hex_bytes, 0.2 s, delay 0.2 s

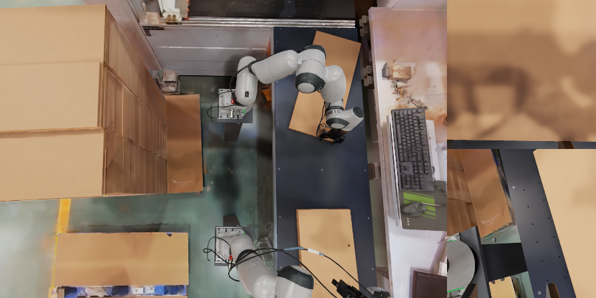R 533 1170 -447, -44 82 37, 80 54 -25, 57. L 673 1502 283, -8 96 -26, 95 0 -30, 81. Camera 1513, 0 99 15, 100 0 0

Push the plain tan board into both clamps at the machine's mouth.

8008008008008008005C29118557B97F18157C9191
